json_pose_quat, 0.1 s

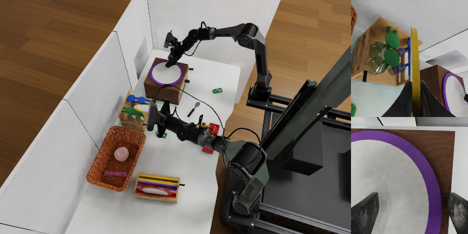R 518 -318 155, 55 22 -80, 14 -98 -17, 68. L 457 80 246, 76 -44 -47, 2 -71 70, 6. Camera 206 568 1107, 15 -50 -85, -96 -29 0
{"right": {"position": [0.518, -0.318, 0.155], "rotation": [0.104, -0.949, -0.040, -0.295], "gripper": 0.068}, "left": {"position": [0.457, 0.080, 0.246], "rotation": [0.341, 0.841, 0.168, 0.386], "gripper": 0.006}}

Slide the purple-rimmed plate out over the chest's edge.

{"right": {"position": [0.516, -0.317, 0.151], "rotation": [0.104, -0.950, -0.041, -0.291], "gripper": 0.067}, "left": {"position": [0.447, 0.116, 0.254], "rotation": [0.276, 0.857, 0.154, 0.407], "gripper": 0.001}}
